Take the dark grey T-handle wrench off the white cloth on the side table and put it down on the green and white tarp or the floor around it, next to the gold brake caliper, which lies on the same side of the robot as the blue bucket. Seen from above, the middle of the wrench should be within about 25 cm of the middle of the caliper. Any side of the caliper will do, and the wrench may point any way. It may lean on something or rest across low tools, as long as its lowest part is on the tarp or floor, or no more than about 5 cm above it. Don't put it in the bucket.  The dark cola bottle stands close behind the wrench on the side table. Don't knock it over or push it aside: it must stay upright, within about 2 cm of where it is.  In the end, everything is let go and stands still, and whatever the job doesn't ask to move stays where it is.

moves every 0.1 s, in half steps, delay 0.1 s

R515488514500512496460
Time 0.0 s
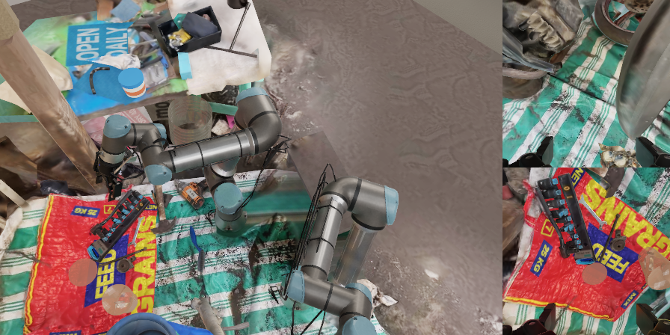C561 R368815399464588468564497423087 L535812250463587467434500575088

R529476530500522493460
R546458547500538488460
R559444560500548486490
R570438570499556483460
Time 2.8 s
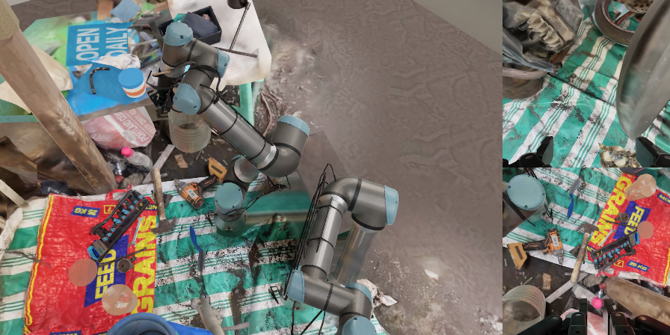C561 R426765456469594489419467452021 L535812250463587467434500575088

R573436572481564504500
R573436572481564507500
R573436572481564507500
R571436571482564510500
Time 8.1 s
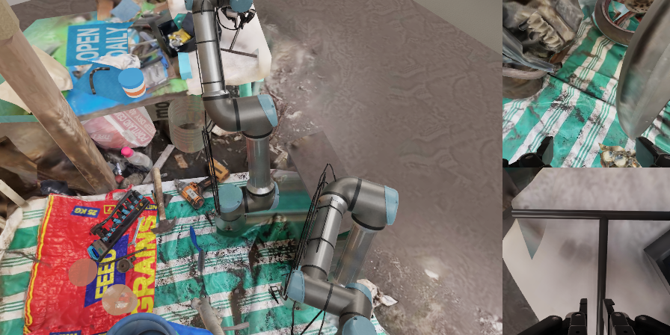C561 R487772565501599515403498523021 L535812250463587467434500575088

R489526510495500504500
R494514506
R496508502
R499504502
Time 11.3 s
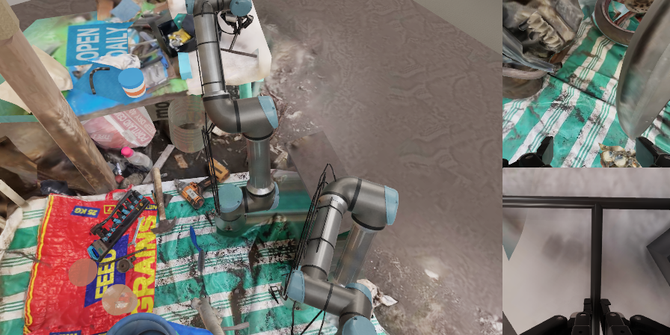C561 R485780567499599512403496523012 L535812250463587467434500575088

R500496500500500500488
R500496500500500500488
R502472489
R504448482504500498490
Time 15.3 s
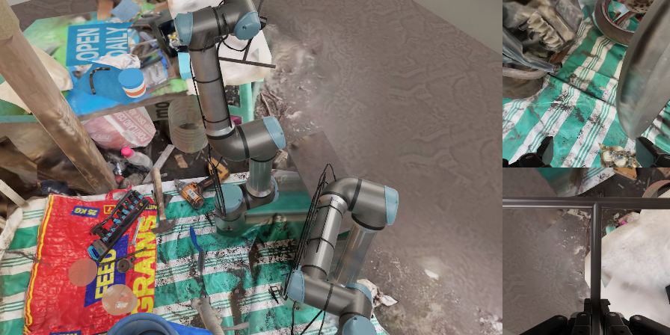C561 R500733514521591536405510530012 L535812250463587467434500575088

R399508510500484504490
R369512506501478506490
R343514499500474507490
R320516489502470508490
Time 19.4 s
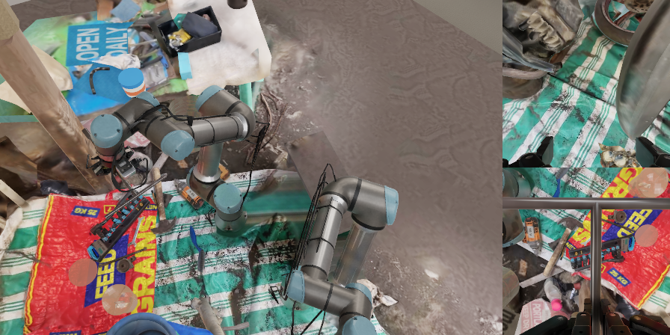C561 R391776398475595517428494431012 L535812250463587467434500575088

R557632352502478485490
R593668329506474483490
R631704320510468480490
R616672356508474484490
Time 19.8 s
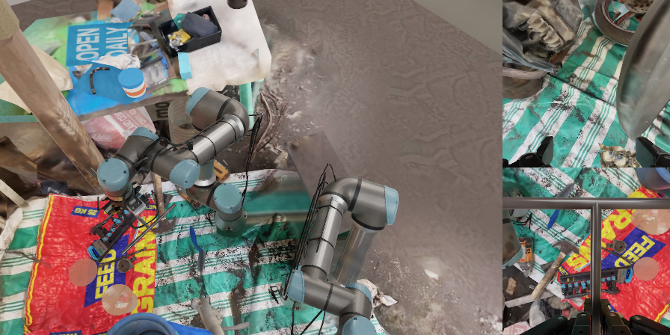C561 R399795376480597516435499424012 L535812250463587467434500575088

R654704356512470481490
R620652403510478487490
R653686407513474487490
R681712425517470487490
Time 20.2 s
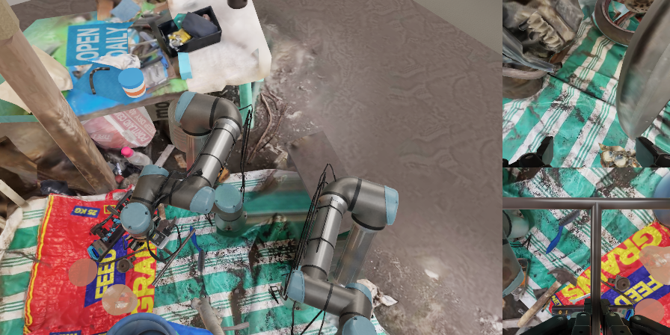C561 R414817358485597518445507417012 L535812250463587467434500575088

R653676444514476490490
R672698466518474490490
R677706493520472491490
R640664502516478493490
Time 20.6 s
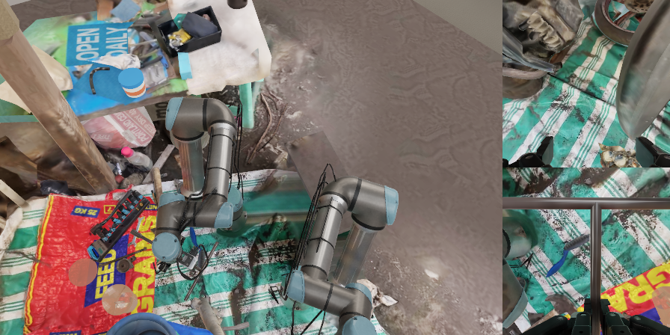C561 R434840350488597522455515412012 L535812250463587467434500575088

R642672522517476496490
R634670542518476497490
R628670556519476500490
R612658565519478500490
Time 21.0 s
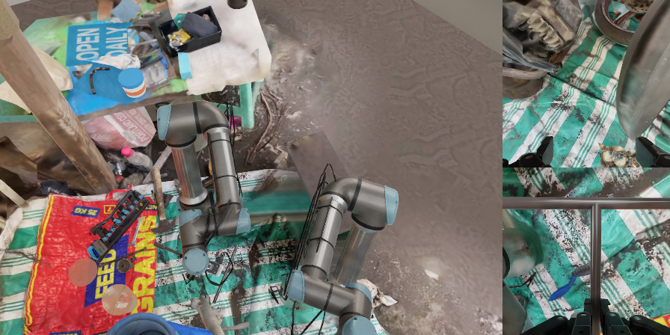C561 R452862352487595528465522409012 L535812250463587467434500575088

R589632565516482501490
R563598554511486502490
R538562538506492501490
R521536523504494500490
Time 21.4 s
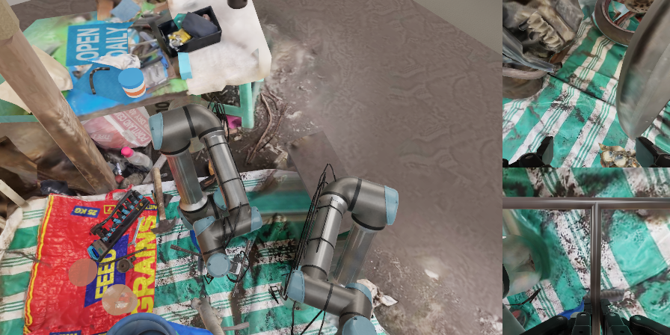C561 R463878359484593533472528408012 L535812250463587467434500575088

R510518514
R506510506
R502504504
hold
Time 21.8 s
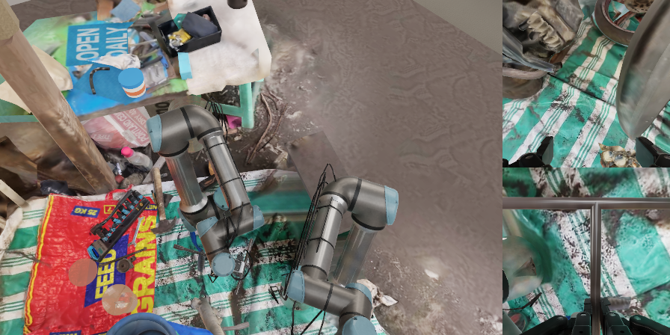C561 R465882361484593534473529408012 L535812250463587467434500575088

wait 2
R503504495500498500490
R508514479497492498490
R517528454493480496490
R526544424487468494490
R536560397484454492490
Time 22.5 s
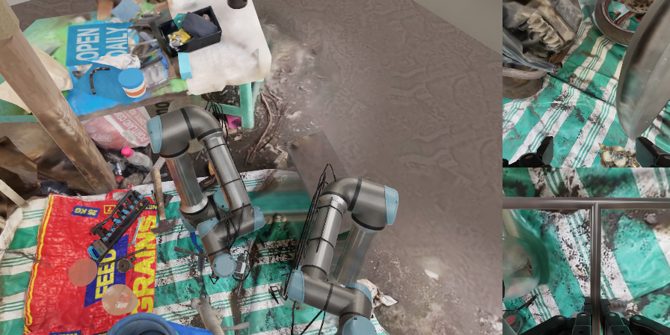C561 R466883358483593532477528407012 L535812250463587467434500575088

R546574373479442492490
R554584357475434491490
R563592346472426492490
R570594343471422494490
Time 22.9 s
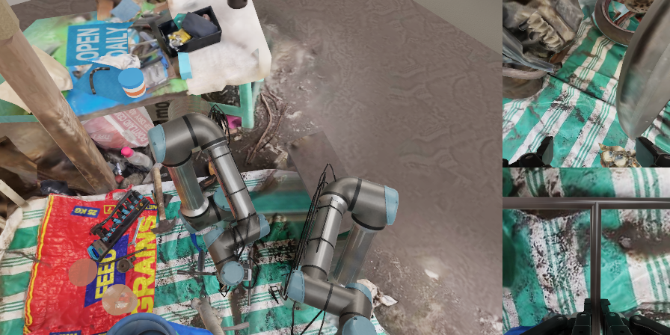C561 R471891344481596520499521402012 L535812250463587467434500575088

R572594347470420495490
R574590355471422498490
R570584369472426499490
R565576385474432500490
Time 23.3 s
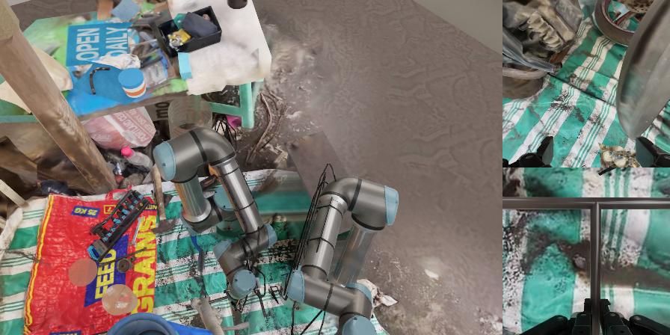C561 R480903326480598502532508406012 L535812250463587467434500575088

R558564404477440502490
R548552424482450503490
R534538446486464503490
R522524464491476504490
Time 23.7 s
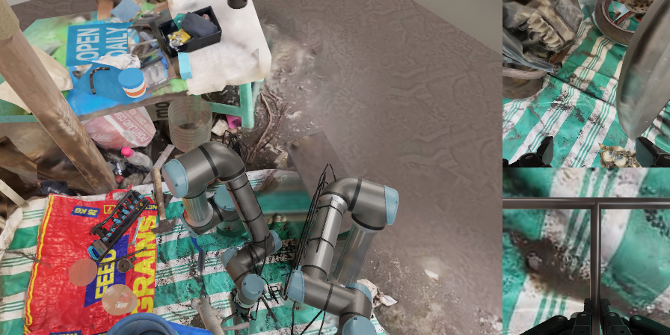C561 R487911313481597487555500416012 L535812250463587467434500575088

R513514480494486501490
R506506490497494501490
R503504495
hold
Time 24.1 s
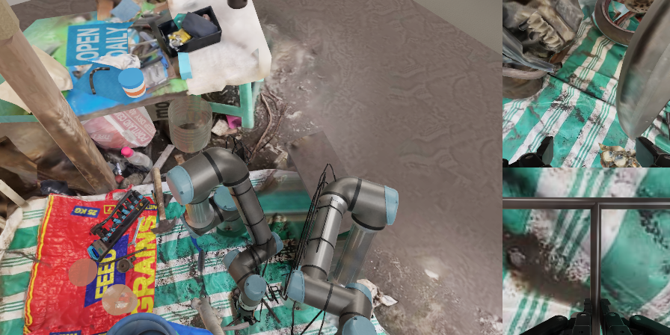C561 R489913310481597483561498421012 L535812250463587467434500575088

hold
R500504500
R500506500
R500508500
R500508500
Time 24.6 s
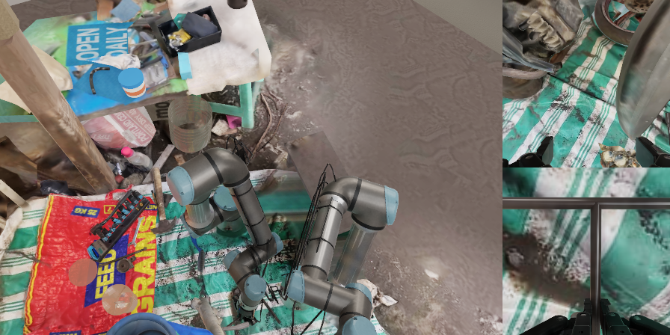C561 R489913310481597482561497421012 L535812250463587467434500575088

R500508500
R500508500
R500508500
R500508500
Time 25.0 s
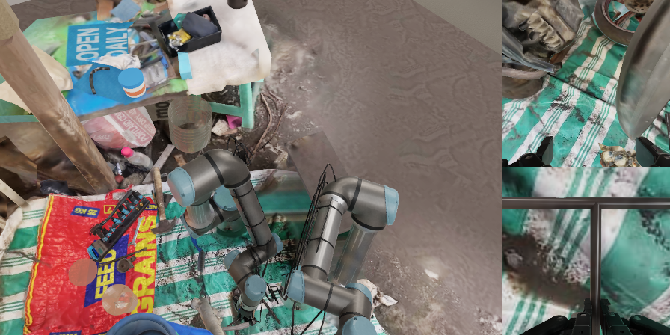C561 R489914310481597482561497421012 L535812250463587467434500575088

R500508500
R500508500
R500510500
R500510500
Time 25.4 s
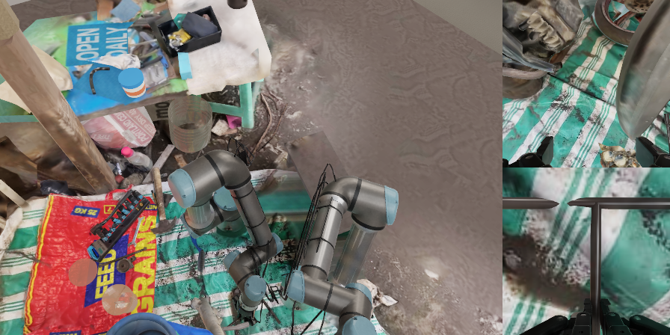C561 R489915310481597482561497421012 L535812250463587467434500575088

R500510500
R500500500
R500500500
hold
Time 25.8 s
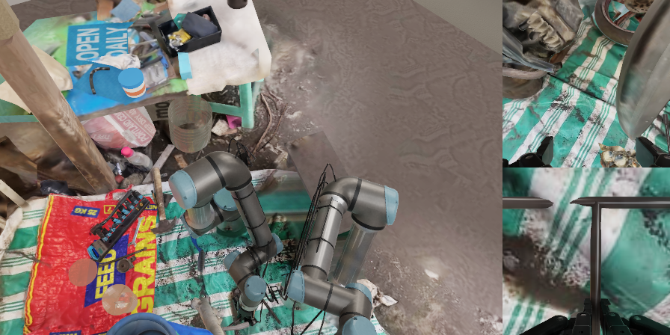C561 R489916310481597482561497421012 L535812250463587467434500575088

hold
R500498500500500500522
R500498500500500500522
R501496498500500500522
R501494498500500500522
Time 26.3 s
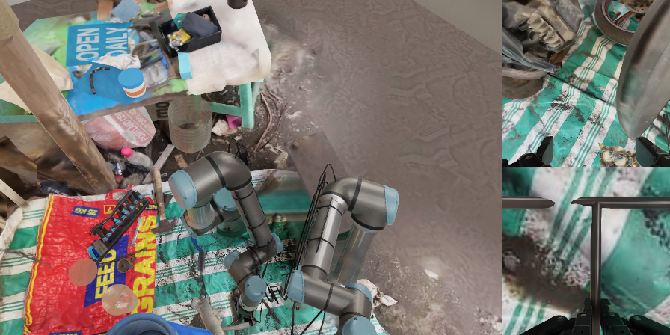C561 R489916310481597483561498421013 L535812250463587467434500575088

R494472510500500500531
R487450520500500500515
R471432550500500500511
R456420574500500500511
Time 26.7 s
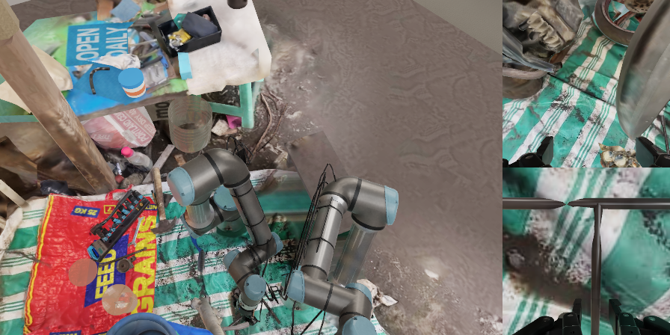C561 R489913311481597483561498421036 L535812250463587467434500575088

R446420591500500500506
R440422599
R454444577
R469464554
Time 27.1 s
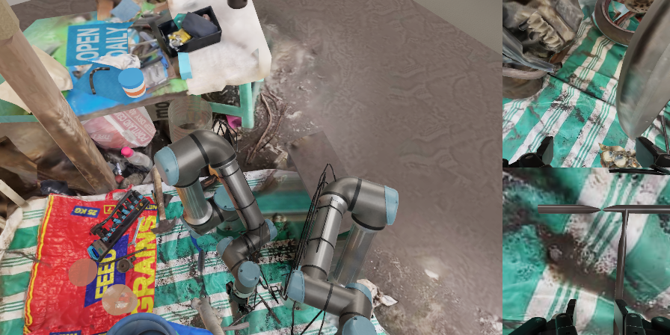C561 R483903320481597482561497421045 L535812250463587467434500575088

R481482531
R490492515
R495498508
R497500505
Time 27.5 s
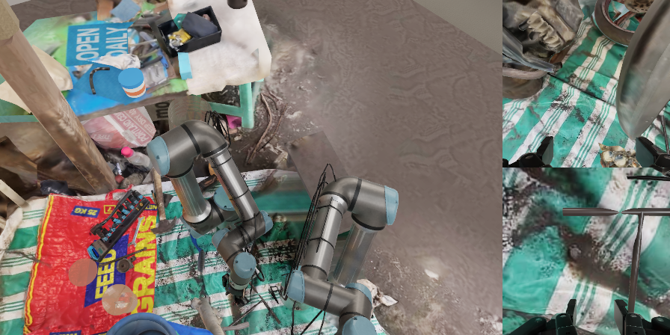C561 R480900325482597482561497421045 L535812250463587467434500575088

hold
hold
hold
hold
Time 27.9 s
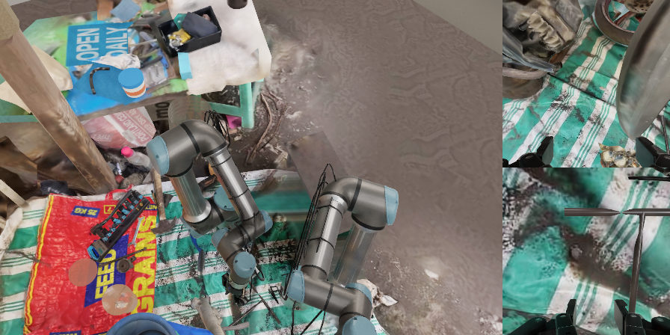C561 R480900326481597482561497421045 L535812250463587467434500575088

hold
hold
hold
hold
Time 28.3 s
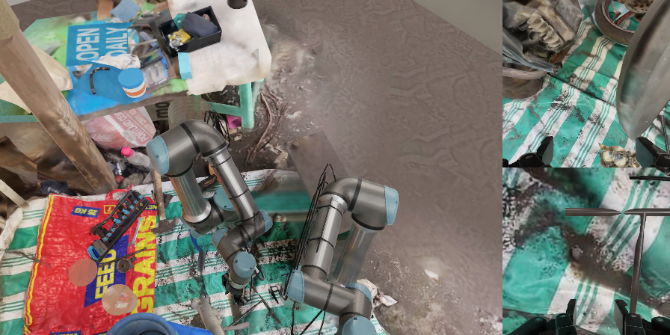C561 R480900326481597482561498421045 L535812250463587467434500575088

hold
hold
hold
hold
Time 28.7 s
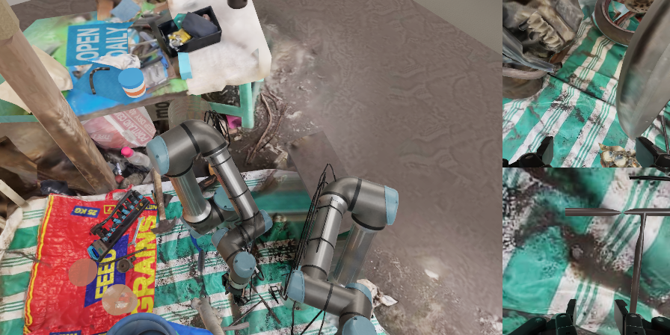C561 R480900326481597482561498421045 L535812250463587467434500575088

hold
hold
hold
hold
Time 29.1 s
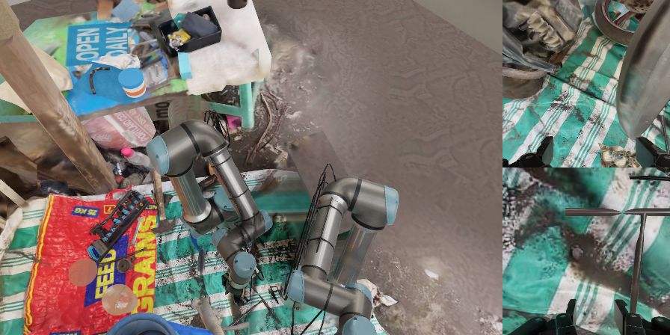C561 R480900326481597483561498421045 L535812250463587467434500575088

done
